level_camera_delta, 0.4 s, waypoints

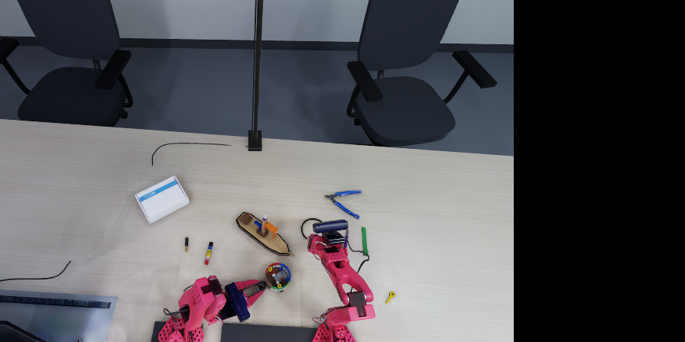R 180 834 341, -7 81 58, 98 17 -12, 11. L 27 860 213, 80 43 42, 46 0 -89, 19. Camera 878, 2 82 57, 100 -3 0

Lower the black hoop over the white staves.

R501502499499500500499 L500500500500500500481
